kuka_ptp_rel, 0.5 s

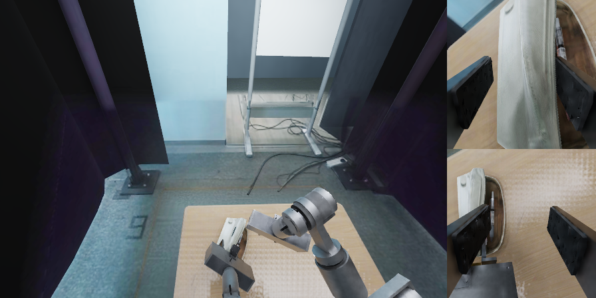R joints 129 -93 -120 -103 5 118 57, 431 -157 220, 40 -2 -91, -39 -91 -15, 50. L joints -84 -114 156 -62 66 70 -49, 461 -22 74, 77 1 -63, -35 -83 -43, 50. Torso joints 215. Base. Camera 58 1 906, 77 -1 -63, -1 -100 0

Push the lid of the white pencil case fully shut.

R: GRIP(49.8)
L: PTP_REL {A1 1.02, A2 -0.27, A3 -0.29, A4 -4.44, A5 -3.56, A6 -1.72, A7 1.04}
